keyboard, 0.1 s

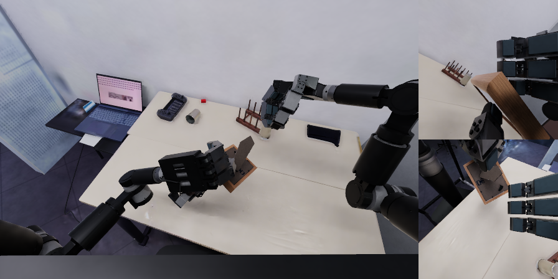R 198 432 434, -30 74 -60, -13 -66 -74, 51, tips -112 -62 133, -114 -119 136, -90 -137 134, -67 -158 127. L 38 525 340, 47 50 72, 52 -82 24, 14, tips -111 69 129, -105 107 119, -67 107 117, -43 123 111. Base. Camera 812, 0 76 65, 100 -1 0

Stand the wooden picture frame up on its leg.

R> d5 f2 w2 i1 e1 j1 x1 L> d1 w1 j1 x1
